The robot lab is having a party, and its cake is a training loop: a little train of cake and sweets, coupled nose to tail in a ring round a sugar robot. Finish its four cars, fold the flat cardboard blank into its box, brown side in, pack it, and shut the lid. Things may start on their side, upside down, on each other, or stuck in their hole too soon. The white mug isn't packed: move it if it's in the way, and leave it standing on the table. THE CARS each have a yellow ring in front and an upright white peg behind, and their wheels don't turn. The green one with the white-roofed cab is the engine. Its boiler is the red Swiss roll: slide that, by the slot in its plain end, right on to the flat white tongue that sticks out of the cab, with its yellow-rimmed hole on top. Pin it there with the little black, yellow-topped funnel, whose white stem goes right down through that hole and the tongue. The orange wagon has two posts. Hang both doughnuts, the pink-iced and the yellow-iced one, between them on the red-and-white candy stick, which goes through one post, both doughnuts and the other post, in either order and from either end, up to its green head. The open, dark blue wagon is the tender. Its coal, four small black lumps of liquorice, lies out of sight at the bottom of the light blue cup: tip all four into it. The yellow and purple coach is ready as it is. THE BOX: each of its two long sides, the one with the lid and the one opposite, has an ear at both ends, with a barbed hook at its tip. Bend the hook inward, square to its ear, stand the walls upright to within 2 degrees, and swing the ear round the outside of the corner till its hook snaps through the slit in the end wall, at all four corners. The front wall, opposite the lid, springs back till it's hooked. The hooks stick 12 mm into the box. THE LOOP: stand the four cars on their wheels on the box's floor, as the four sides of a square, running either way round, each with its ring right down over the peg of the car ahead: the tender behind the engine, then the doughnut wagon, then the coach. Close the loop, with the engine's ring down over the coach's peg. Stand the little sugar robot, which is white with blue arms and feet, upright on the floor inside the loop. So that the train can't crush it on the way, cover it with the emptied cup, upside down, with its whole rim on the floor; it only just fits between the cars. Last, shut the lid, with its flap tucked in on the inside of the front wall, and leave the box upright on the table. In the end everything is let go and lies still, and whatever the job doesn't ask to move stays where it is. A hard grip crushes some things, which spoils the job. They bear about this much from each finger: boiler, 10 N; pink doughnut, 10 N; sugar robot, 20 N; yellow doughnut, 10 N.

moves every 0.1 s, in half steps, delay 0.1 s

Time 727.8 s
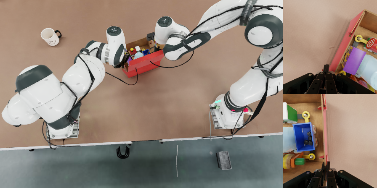C572 R525768395500600499593500536006e607627354 L465767380500600498572502569001e424638289

R499502493 L501504504
R499502493
R499502493
R499502493 L503496500
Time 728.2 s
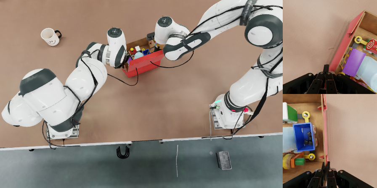C572 R525768395500600499593500536006e607627354 L465769381499600500572501570000e426640287

R499502493 L503494500
R499502493 L503492500
R499502493 L503492500
R499502493 L503492500
R499502493 L503494500
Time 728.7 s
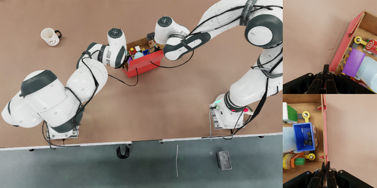C572 R525768395500600499593500536006e607627354 L465769381498600501572501570000e426641286

R499502493 L503496498
R499502493 L503496498
R499502493 L503496498
R499502493 L505498496
R499502493 L506498495
R499502493 L508498494
R499502493 L509500493
R499502493 L509500493
R499502493 L509500493
R499502493 L502494499
R499502493 L495490504
R499502493 L495464504
R499502493 L495440504
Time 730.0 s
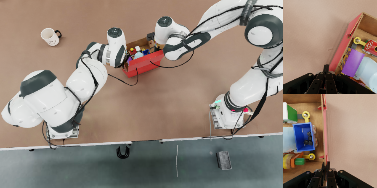C572 R525768395500600499593500536006e607627354 L465768381499600501572500570000e426640286

R499502493 L504440489499516498500
R499502493 L511452471497530500500
R499502493 L500478464495526504500
R499502493 L492498461495530506500
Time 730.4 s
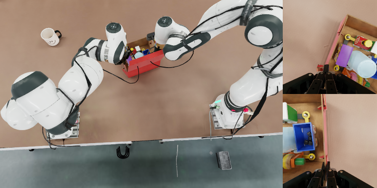C572 R525768395500600499593500536006e607627354 L469758382502600503577497564001e422637284

R499502493 L486506465495530506500
R499502493 L484510467496532508500
R499502493 L479510473498522507500
R499502493 L479512476498520507500
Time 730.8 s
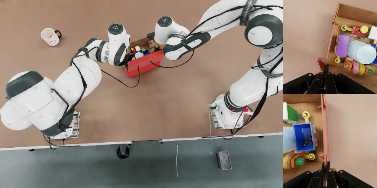C572 R525768395500600499593500536006e607627354 L472757378503600502585497552000e419635283

R499502493 L477512477498520507500
R499502493 L477512477498520507500
R499502493 L477512477498522507500
R499502493 L479512476498522507500
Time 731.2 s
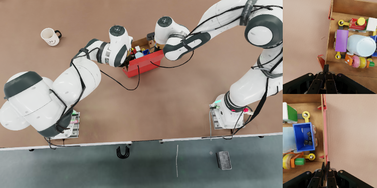C572 R525768395500600499593500536006e607627354 L473757375502600501590497544000e418635282

R499502493 L478512482499516506500
R499502493 L475512487499510506500
R499502493 L471514492499506506500
R499502493 L469514493499504506500
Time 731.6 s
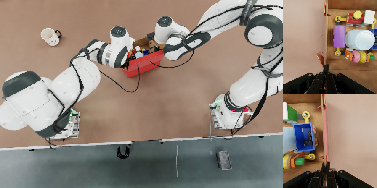C572 R525768395500600499593500536006e607627354 L474756373502600501593498538000e417634282

R499502493 L468514495499502506500
R499502493 L471514495499502506500
R499502493 L475512494
R499502493 L485508494
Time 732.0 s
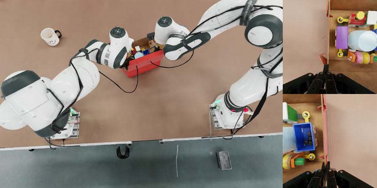C572 R525768395500600499593500536006e607627354 L471757373500600501593499537000e417634282

R499502493 L496504495
R499502493
R499502493
R499502493
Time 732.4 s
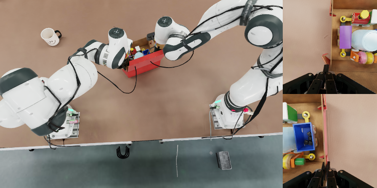C572 R525768395500600499593500536006e607627354 L470758372500600500593500536000e416632284

R499502493
R499502493
R499502493
R499502493 L501500504
R499502493 L501500504
R499502493 L501500504
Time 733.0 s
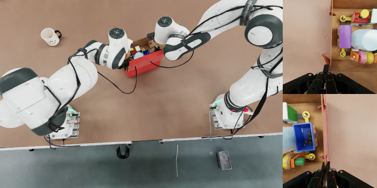C572 R525768395500600499593500536006e607627354 L470758372500600500593500536000e415632284

R499502493 L501500504
R499502493 L498502504501500502540
R499502493 L498502504501500502540
R499502493 L498502504501500502540
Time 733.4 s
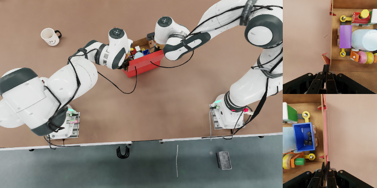C572 R525768395500600499593500536006e607627354 L470758372500600500593500537009e415632284

R499502493 L498502504501500502540
R499502493 L498502504501500502528
R499502493 L498502504501500502514
R499502493 L496518505
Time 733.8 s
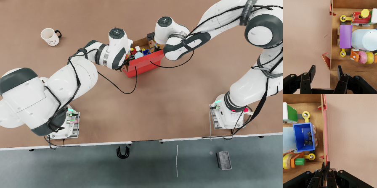C572 R525768395500600499593500536006e607627354 L470758372500600500593500536055e415632284

R499502493 L498530507
R499502493 L498536507
R499502493 L499536506
R499502493 L501530504
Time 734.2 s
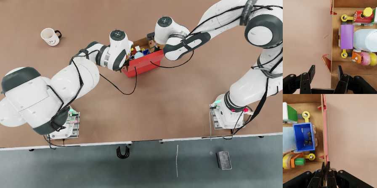C572 R525768395500600499593500536006e607627354 L470762372499600500593501536056e417633285

R499502493 L505526504
R499502493 L508518504
R499502493 L508516504
R499502493 L508518504
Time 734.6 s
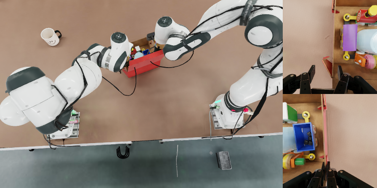C572 R525768395500600499593500536006e607627354 L469765372497600501593502537056e419634285

R499502493 L509520505498500494500
R499502493 L509518505498502494500
R499502493 L509512505
R499502493 L509506505
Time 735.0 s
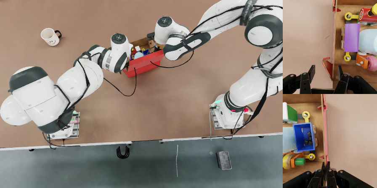C572 R525768395500600499593500536006e607627354 L469768372497600500593502537056e420635286

R499502493 L511502504501502494500
R499502493 L512500503501502494500
R499502493 L512502503501502494500
R499502493 L508502504
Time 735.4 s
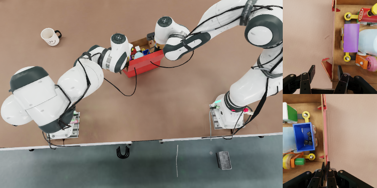C572 R525768395500600499593500536006e607627354 L469768372498600500593501537056e421635286

R499502493 L505502504
R499502493
R499502493
R499502493
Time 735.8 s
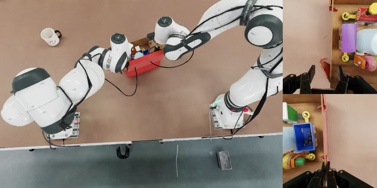C572 R525768395500600499593500536006e607627354 L470768373500600501593500536056e421636285

R499502493
R499502493
R499502493
R499502493
R499502493
R499502493
R499502493
R499502493 L504498499499500498460
R499502493 L510498503499500498460
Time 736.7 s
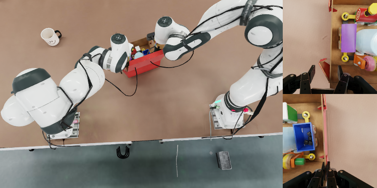C572 R525768395500600499593500536006e607627354 L470768373500600501593500536056e422637285

R499502493 L515498506499500498460
R499502493 L512500506500500500463
R499502493 L507500509498500501480
R499502493 L503500510498500501487
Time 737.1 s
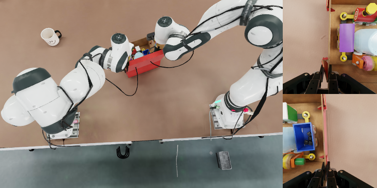C572 R525768395499600499593501536006e607627354 L471768373500600501593499536010e422637286

R502502493 L499500511498500501495
R502502493 L498500514498500501495
R502502493 L498500514500500500495
R502502493 L498500514
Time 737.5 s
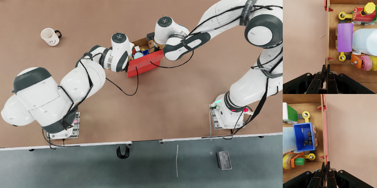C572 R525768395499600499593501536006e607627354 L472768373500600500593500536006e422637286

R502502493 L498500514
R502502493 L498500514
R502502493 L498500514
R504502495 L498500514
R504502495 L498500514
R504502495 L498500514
R502502493 L500500513
R502502493 L499500511
R502502493 L499500508
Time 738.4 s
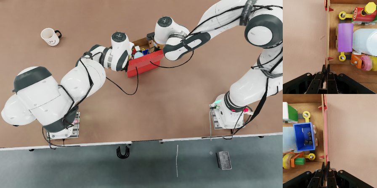C572 R525768395499600499593501536006e607627354 L471768374500600499593500536006e422637287

R504502492 L499500508
R504502492 L499500508
R504502492 L501500507
R504502492 L501500507
R504502492 L501500507
R504502492 L501500507
R504502492 L501500507
R504502492 L501500507
R504502492 L501500507
R504502492500500497518 L501500507501498502518
R502502493500500497518 L501500507501498502518
R502502493500500497518 L501500507501498502518
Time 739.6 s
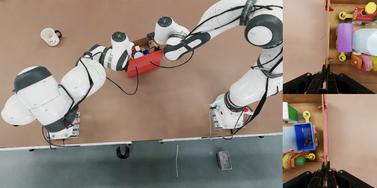C572 R525769395499600499593501536011e607627354 L471768374500600499593500536012e422637287

R503498498502500499507 L500500503501498502506
R504490505 L501502494
R503486510 L501502492
R503486510 L501502492
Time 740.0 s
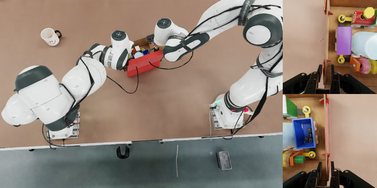C572 R525770393500600497593501536024e606628355 L471768376501600500593500537024e423637288

R506486511 L501500494
R506486511 L499498496
R506488508 L499498496
R505492504 L499496496
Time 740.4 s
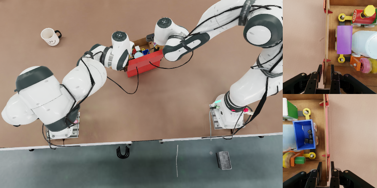C572 R524769394499600499593501536024e606627354 L472768375500600500593500537024e423637287

R514458502503498498500 L496462498
R521424501503496498500 L494428502
R545414508506490495500 L485430504500504497500
R568414513509482493500 L480444503498506494500
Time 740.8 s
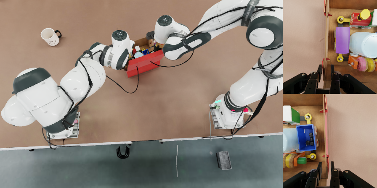C572 R524766396499600501594501535024e607626352 L472765376500600501593500537024e422637286

R588428515511478491500 L473470498495506491500
R576456507507482492500 L468488492492506493500
R576460504507480492500 L461490495493510491500
R575460502508476491500 L457488500495512486500
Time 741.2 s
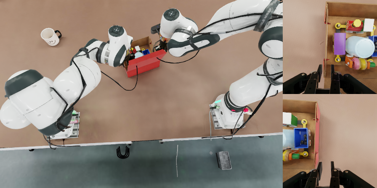C572 R534753401502600509590494543024e613619338 L471758379502600504593497536024e418634284

R576454504509472493500 L452484504495514484500
R572446495513470490500 L439478509494516476500
R565442485517468489500 L430474514494520472500
R554446478517470489500 L430478511492520471500
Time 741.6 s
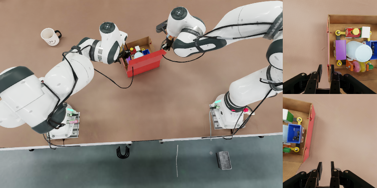C572 R543746403504599516584488553024e616617327 L464753384507599507595491531024e413630285

R541450468517470489500 L428484508490520467500
R531456461515470491500 L429488510490522467500
R524458456515468491500 L427488514491522466500
R517470464509474493500 L445500504492518473500
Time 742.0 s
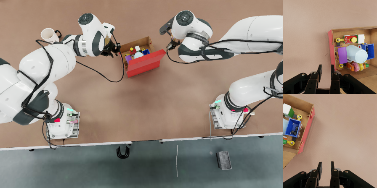C572 R548739401506596526576479561024e620616313 L455747390519598507595480523024e403623289

R519468465509474493500 L444500506494518472500
R517468467511474491500 L442500507494518472500
R517464464511472491500 L433492514495520471500
R515472468509476493500 L443502509494516476500
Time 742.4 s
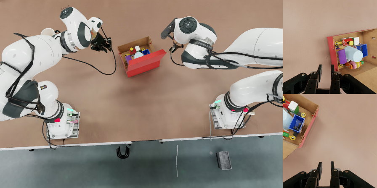C572 R550733397506594534567471568024e623617302 L446741395533594506593467515024e395620292

R517468467511476491500 L442500510494518476500
R519466465511474491500 L442500510495520474500
R519462462513470490500 L435496517494520469500
R518470468509476493500 L445504514495516474500
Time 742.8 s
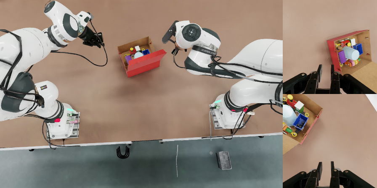C572 R551728393505591542558463572024e628619293 L437736400543590504590457507024e392618294

R521468468511476491500 L445502520494516472500
R523466467513474490500 L444498526494518469500
R523462464514470489500 L437490533496520465500
R521470471510476490500 L446498529495516471500
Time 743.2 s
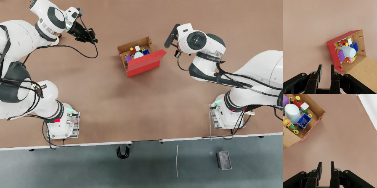C572 R552722389502587550547455576024e635623283 L426731404554584502584446498024e388617298

R524458466514470489500e576540448 L465512517494512479500
R528448461519464485500 L486526501491510489500
R529438452525458483500 L497532490491508495500
R532430450531454481500 L497532487492508496500
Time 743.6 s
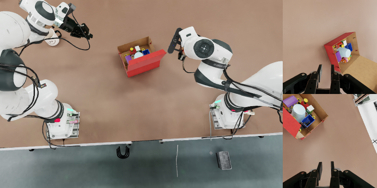C572 R553716384498583556535448578024e645629276 L421728409561579501579439495024e384616304

R535422450532452480500 L496532485492506496500
R537418453534452481500 L496532485492506496500
R508424461529460482500 L495530486493506498500
R478432469526466485500 L494524492493504498500
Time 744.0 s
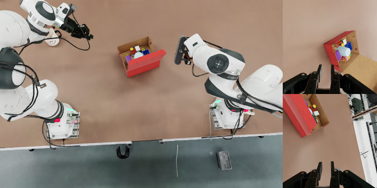C572 R555705376489574566514435575024e661639269 L422729408562578499578438494024e383616306

R467450480519474485500 L495514496
R446484486515480483500 L497504500
R426508486513480485500 L500496503
R408526485513480485500e421438518 L501492502
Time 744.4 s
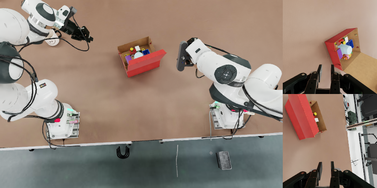C572 R551697371482567572504427569024e668644268 L421732407563578495577437495024e381616309

R420530491507486487500e422436523 L501494502
R413542492503488488500 L500496500
R406546490503486488500
R396552487505484486500 L498498497
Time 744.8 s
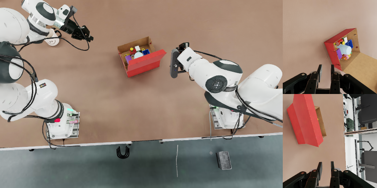C572 R542700369479562575496423563024e661641268 L421732408563577496577437494024e381616309

R411546490501488489500 L498498497
R411550490501488489500 L498498497
R407552488503486490500 L498498497
R401560483503484490500 L498498497
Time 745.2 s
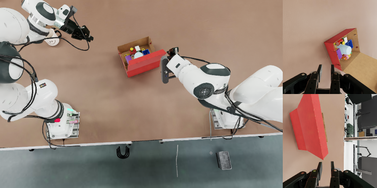C572 R531705367476560577490420559024e650636267 L421732408563577496577437494024e381616309

R419552487501488492500 L498498497
R425554488499488493500 L498500497
R430552488499488493500 L498500497
R435554487498488494500 L498502497
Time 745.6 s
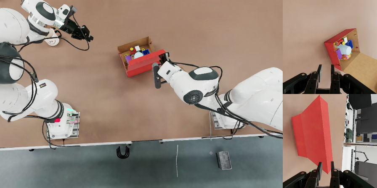C572 R523710365474557578486418555024e640635266 L421731408563578496577437494024e381616309

R444548490498490494500 L498504497
R455546492496492495500 L498504497
R461542492495494496500e449476529 L498504497
R465540491492494496500e455476530
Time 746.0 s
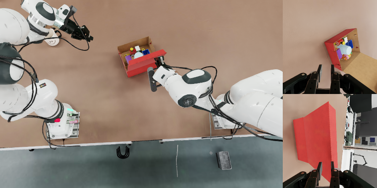C572 R517716364472555579483416552024e632636265 L421731407563578496578437495024e382616308

R470540490492494496500
R470538490492494496500
R471536492492496496500
R473534491493496498500
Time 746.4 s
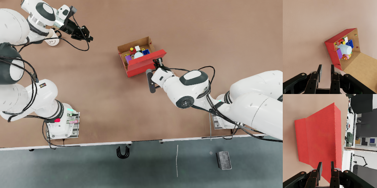C572 R515720364472555579482416552024e628636265 L421732407563578496578437495024e382616308

R473532491493496498500
R474528492493494498500
R477522493493494498500
R478516494493496498500
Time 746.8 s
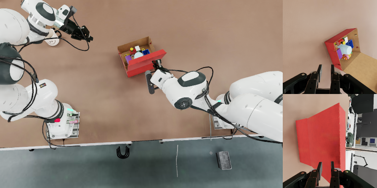C572 R514722364472555579481416551024e626637264 L421731407563578496578437495024e382616308

R479514493493496498500
R478514492493496498500
R481514492493496498500
R482514493492496499500
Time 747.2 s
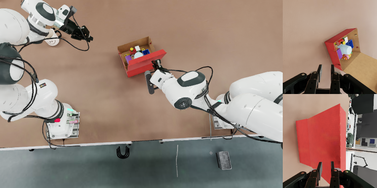C572 R514723364471555579481416551024e625636264 L421731407563578496578437495024e382616308

R488512494492498499500
R493508498494500499500
R498504497
hold
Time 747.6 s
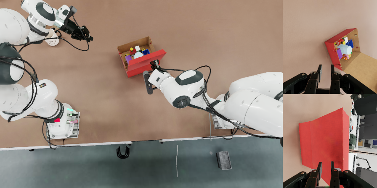C572 R511724363471558576480418554024e623634267 L421731407563578496578437495024e382616308

R503498500
R504496502
R504496502
R504496502
R504496502
R504496502
R504496502
R504494502
R504494502
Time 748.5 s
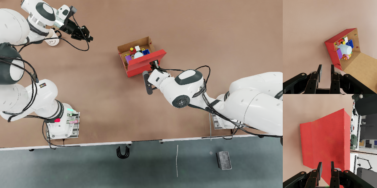C572 R511725363471558576480419555024e623634268 L421731407563578496578437495024e382616308

R503494500
R503494500
R503494500
R498492514503498500476
R495492526500498500476
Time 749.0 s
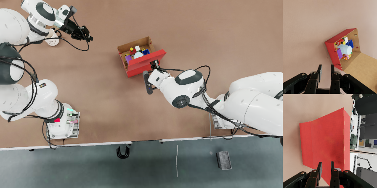C572 R511725363471558576480419554023e623634268 L421732407562578496578437495024e382616308

R485486552493498498477
R473480576486498495492
R470482572484496495500
R462494575473496491500
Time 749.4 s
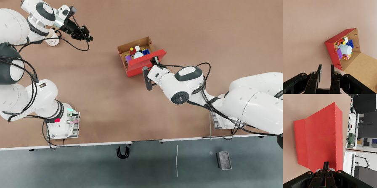C572 R511721369473557578480418553000e620633269 L421732407562578496578437495024e382616308

R455504576463494488500
R459510565463494488500
R455518573457496487500
R454524578452496487500
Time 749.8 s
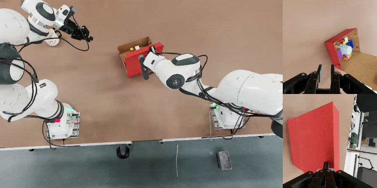C572 R508718379475564573477423560000e615627280 L421732407562578496578437495024e382616308

R459526567457496487500
R457532572453494488500
R454540578450494488500
R459538565457494490500
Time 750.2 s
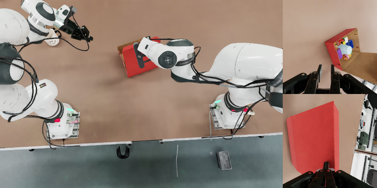C572 R504719390480575563473434570000e612620301 L421732407562578496578437495024e382616308

R453544567451494492500
R450548569447494493500
R453546557452496497500
R450560559449496496500
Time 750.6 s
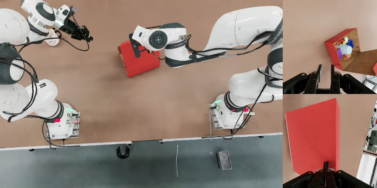C572 R501723400487584553469446578000e612618330 L421732407562578496578437495024e382616308

R451574561447494493500
R458568547457494493500
R458578547455494492500
R458588547453494491500
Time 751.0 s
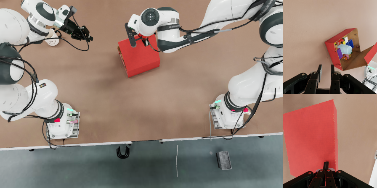C572 R498727408490592538468460586000e613625353 L421732407562578496578437495024e382616308

R463580537458494492500
R464592535454496493500
R465602533451496492500
R467592523455496494500
